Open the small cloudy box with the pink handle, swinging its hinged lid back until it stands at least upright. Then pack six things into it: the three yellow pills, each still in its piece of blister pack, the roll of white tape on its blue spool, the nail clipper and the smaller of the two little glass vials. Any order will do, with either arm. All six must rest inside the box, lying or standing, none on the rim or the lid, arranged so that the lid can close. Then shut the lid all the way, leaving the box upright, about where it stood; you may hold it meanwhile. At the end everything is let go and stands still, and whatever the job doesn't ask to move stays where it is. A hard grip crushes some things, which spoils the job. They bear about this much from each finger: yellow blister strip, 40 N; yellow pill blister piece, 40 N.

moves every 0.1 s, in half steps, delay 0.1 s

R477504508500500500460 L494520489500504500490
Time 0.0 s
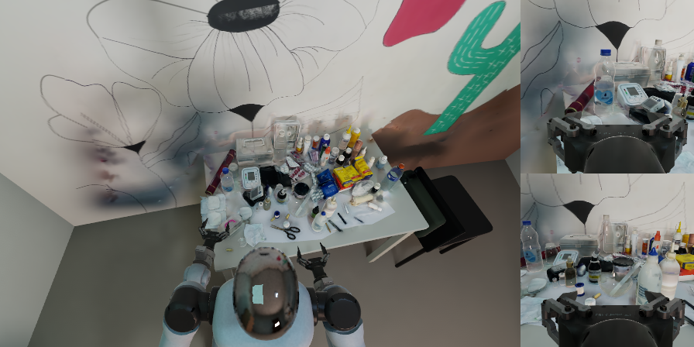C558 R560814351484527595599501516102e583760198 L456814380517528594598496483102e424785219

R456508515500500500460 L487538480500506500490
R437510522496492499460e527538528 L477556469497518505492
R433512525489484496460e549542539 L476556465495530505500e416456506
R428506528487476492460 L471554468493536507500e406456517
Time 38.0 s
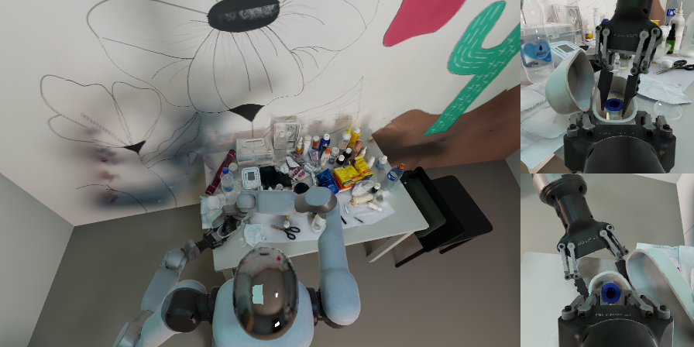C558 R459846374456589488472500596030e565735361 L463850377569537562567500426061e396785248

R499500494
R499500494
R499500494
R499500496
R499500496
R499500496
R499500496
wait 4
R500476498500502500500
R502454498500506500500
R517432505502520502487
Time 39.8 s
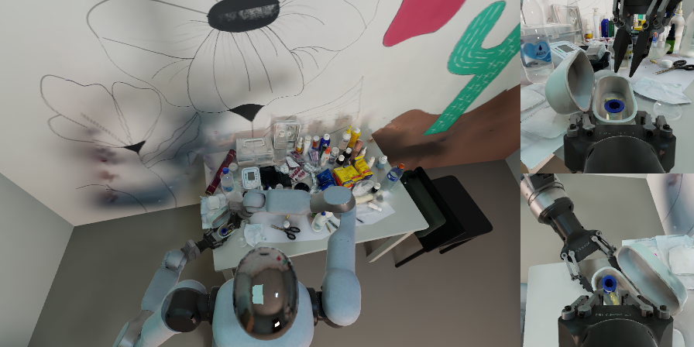C558 R466832375454589499497499600022e581731359 L463849377569537562567500426061e396785248

R557478517505538503500e560468484
R560486523506538501500
R560490521506538499500
R555494517504540501500e545496480
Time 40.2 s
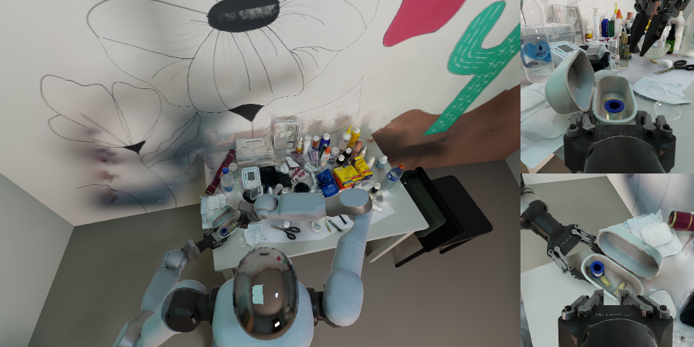C558 R476828377454588512522498598022e593729356 L463849377569537562567500426061e396785248

R553496516504540501500e538492484
R556500519504538499500
R554498520504538499500
R552502520504540501500e522492488
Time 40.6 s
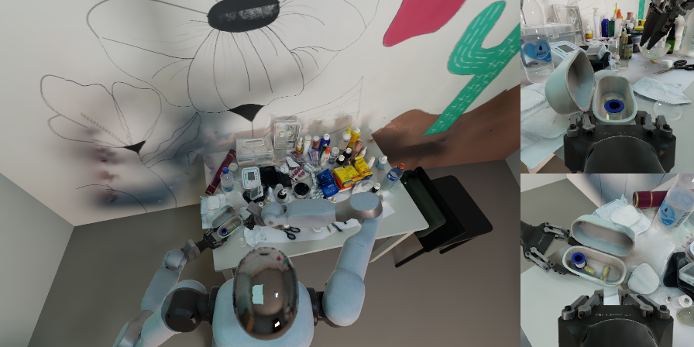C558 R486828380458587526548497588022e601729352 L463849377569537562567500426061e396785248

R550502518504540501500e513486494
R554502522506540499500
R552502522506540499500
R549506516504538499500
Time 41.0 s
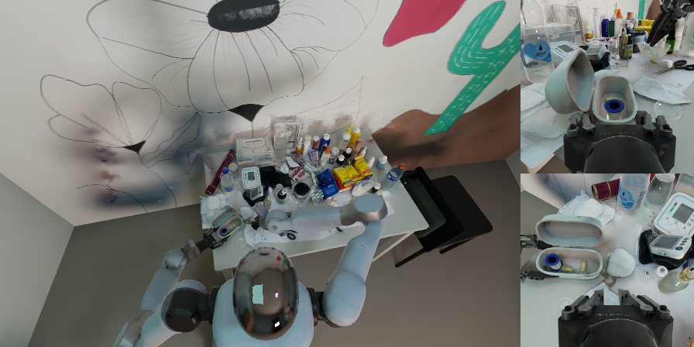C558 R495828382467586538572497570022e605729350 L463849377569537562567500426061e396785248

R548506519504538501500
R550506520504540501500
R552508520504540501500
R550508518504540501500
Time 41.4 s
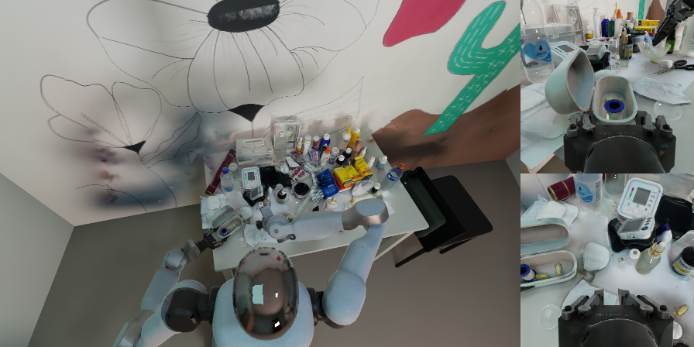C558 R505830385478585547588496547022e607734348 L463849377569537562567500426061e396785248

R552508518502540500500
R552508518502540500500
R554506524504542499500
R556510521504542499500
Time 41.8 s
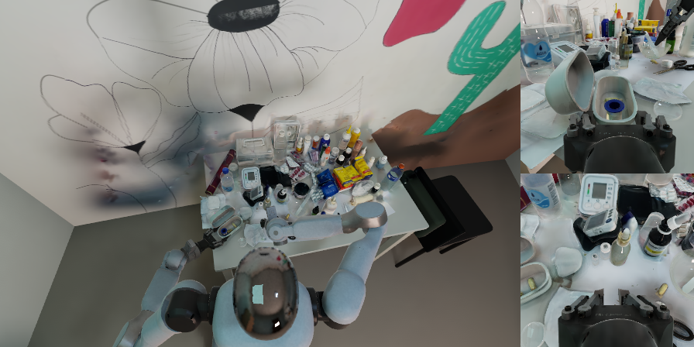C558 R515832388493584553599497517022e608739347 L463849377569537562567500426061e396785248

R556510521504540501500
R556516521504540501500
R561518525504542499500
R561524529502540500500
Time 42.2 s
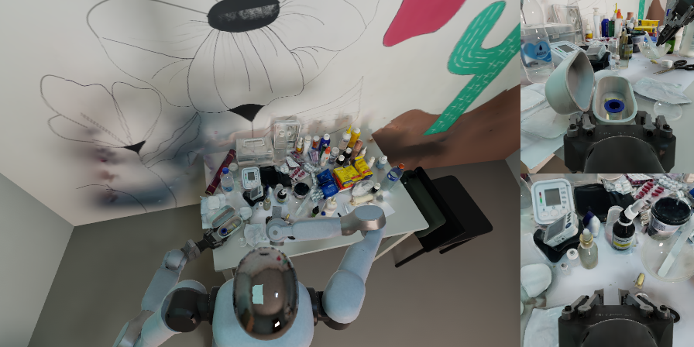C558 R526835391508583555599499488022e608744346 L463849377569537562567500426061e396785248

R560528533502540500500e491502506
R542518524502526498500e488486512
R534516525504518497500
R535518527504518499500
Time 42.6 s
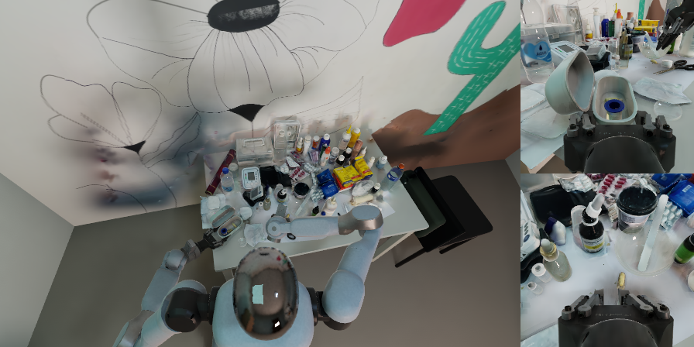C558 R534840394519583552594499466022e606745347 L463849377569537562567500426061e396785248

R538522524504520497500
R530516520502516498500e488486512
R519514515502510498500e486480514
R517508519504504497500
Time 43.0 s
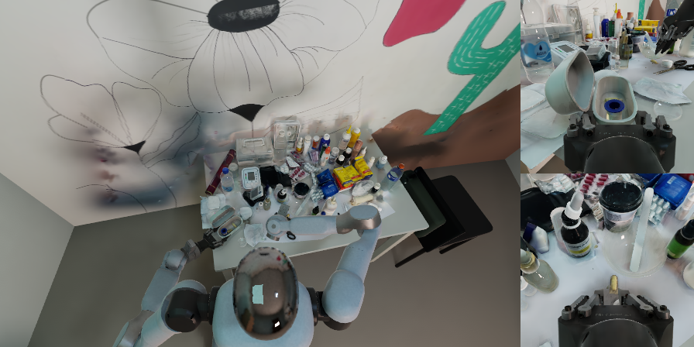C558 R539844396524583550590500456022e605746347 L463849377569537562567500426061e396785248

R516512514
R516512512502504498500
R516512510502506498500e493492507
R514510512e491490508
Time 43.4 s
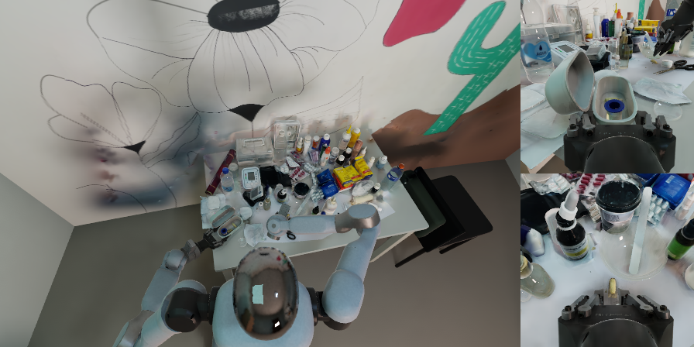C558 R540847398525583550589500455022e604745348 L463849377569537562567500426061e396785248

R513506516
R512502514
R509500509
R507498507
